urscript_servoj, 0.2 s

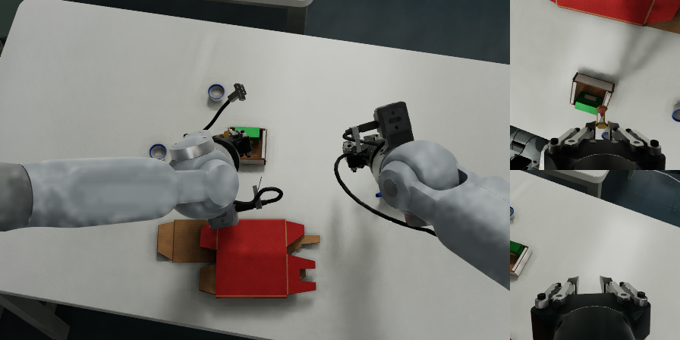R joints 44 45 -97 95 121 -26 24, 624 -183 99, 54 19 -82, 34 -94 0, 31. L joints -44 -74 102 -92 16 17 44, 629 33 79, 60 -1 -80, -23 95 -19, 17. Camera 104 -50 1204, 38 3 -92, 7 -100 0
servoj([0.7714, 0.7837, -1.6908, 1.6618, 2.1080, -0.4467, 0.4170]) # right
rq_move(166) # right
servoj([-0.7696, -1.2855, 1.7843, -1.5971, 0.2859, 0.2992, 0.7620]) # left
rq_move(206) # left

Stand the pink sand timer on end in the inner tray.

rq_move(162) # right
servoj([-0.7493, -1.3138, 1.7746, -1.5940, 0.3661, 0.2990, 0.8069]) # left
rq_move(247) # left
